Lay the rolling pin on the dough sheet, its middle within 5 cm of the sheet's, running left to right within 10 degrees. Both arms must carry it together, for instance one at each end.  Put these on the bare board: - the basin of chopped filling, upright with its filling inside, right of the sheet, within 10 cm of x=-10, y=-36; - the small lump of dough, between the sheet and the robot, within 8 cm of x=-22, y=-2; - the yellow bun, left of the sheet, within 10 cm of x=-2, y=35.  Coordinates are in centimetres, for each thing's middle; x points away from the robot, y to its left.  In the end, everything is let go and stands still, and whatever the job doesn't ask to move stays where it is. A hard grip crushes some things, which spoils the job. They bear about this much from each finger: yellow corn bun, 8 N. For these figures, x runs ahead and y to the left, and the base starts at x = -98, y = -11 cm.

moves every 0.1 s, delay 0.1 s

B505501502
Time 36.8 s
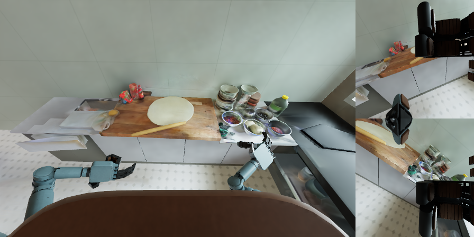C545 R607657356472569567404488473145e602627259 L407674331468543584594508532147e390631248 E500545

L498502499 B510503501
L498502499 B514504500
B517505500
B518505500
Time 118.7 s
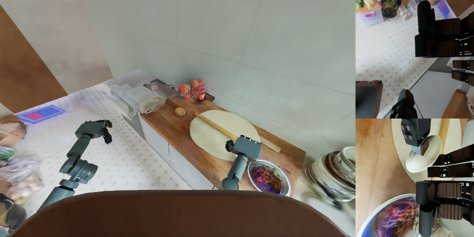C545 R577654344504599509416509446016e590628243 L392649360498599489450509586111e385628244 E500545

R404529506496468497500e489495516
R433525497496477497500e491496511
R462515496498486498500e496498506
R488506499499495499500e499500502
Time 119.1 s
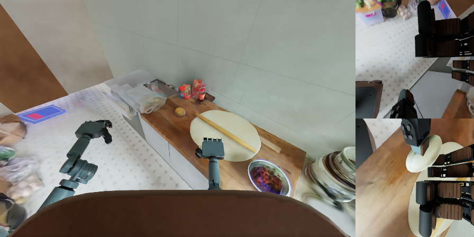C545 R540666346504600505447507415016e586626250 L392649360498599489450509586111e385628244 E500545

hold
hold
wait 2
R500506500
R501512500
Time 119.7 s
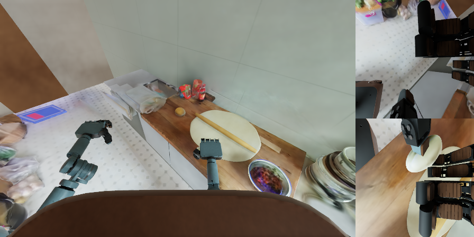C545 R539667346504600505449506414016e586626250 L392649360498599489450509586111e385628244 E500545

R501514500
R500509500
R500508500
R501512500
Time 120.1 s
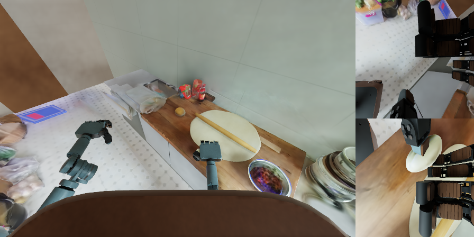C545 R539672346504600504449506414016e585626251 L392649360498599489450509586111e385628244 E500545

R501510500
R500505500
R500503500
R500502500500500500509
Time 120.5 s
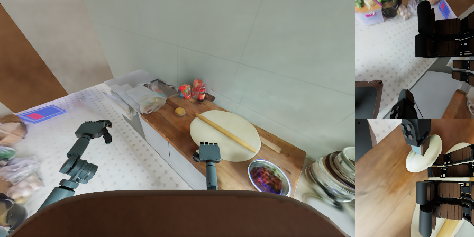C545 R539675346505600505449506414016e583625252 L392649360498599489450509586111e385628244 E500545

R500500500500500500509
R500499500500500500510
R500499500500500500508
R500499500500500500514
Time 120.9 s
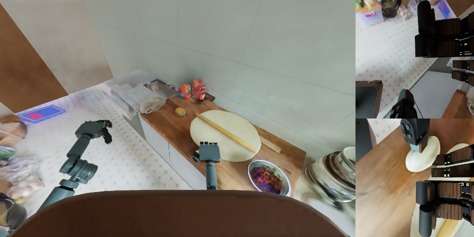C545 R538675346505600505450507414027e583625252 L392649360498599489450509586111e385628244 E500545

R500498500500500500512
R500498500500500500521
R500498500500500500518
R500493500500500500517
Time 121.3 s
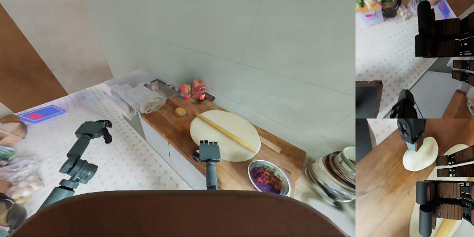C545 R538674346505600506449507414051e584625252 L392649360498599489450509586111e385628244 E500545

R500488500500500500511
R500486500500500501505
R500491500
R500492498500500500509
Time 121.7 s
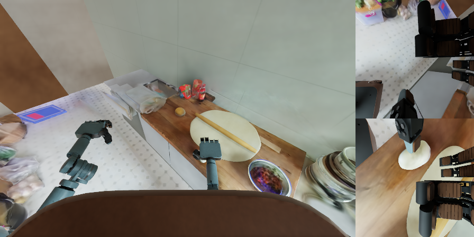C545 R539668346505600506449507414064e585626251 L392649360498599489450509586111e385628244 E500545

R500489496500500500509
R500487496
R500489497
R500490496500500500509
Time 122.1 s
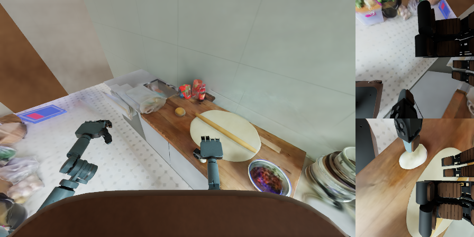C545 R539664345505600506449507414072e586626249 L392649360498599489450509586111e385628244 E500545

R500488495500500500509
R500488495
R500489496
R500489496500500500508
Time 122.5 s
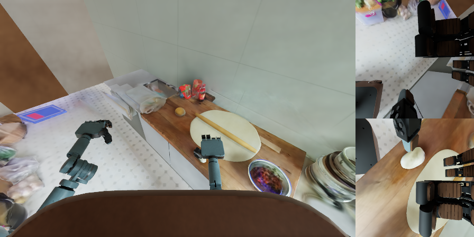C545 R539658343505600506450507414080e587627247 L392649360498599489450509586111e385628244 E500545

R500488495500500500508
R500488494
R500492497
R500498499
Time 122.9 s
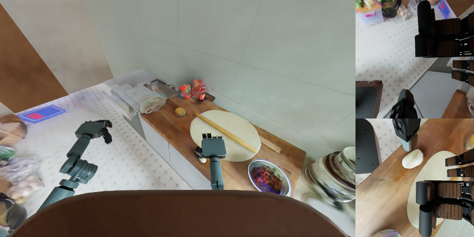C545 R539654341505600506450508414087e588627245 L392649360498599489450509586111e385628244 E500545

hold
hold
hold
hold
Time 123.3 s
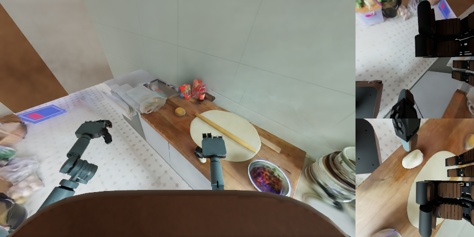C545 R539653341505600506450507414087e588627245 L392649360498599489450509586111e385628244 E500545

hold
hold
hold
hold
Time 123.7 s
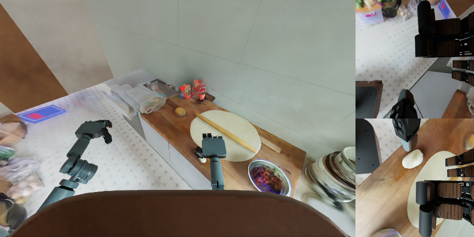C545 R539653341505600506450507414087e588627245 L392649360498599489450509586111e385628244 E500545

hold
hold
hold
hold
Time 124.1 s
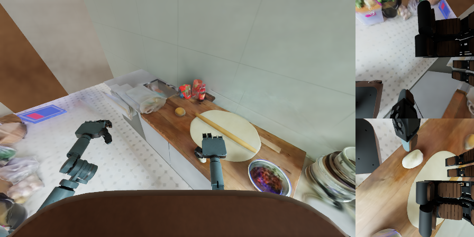C545 R539653341505600506450507414087e588627245 L392649360498599489450509586111e385628244 E500545

done
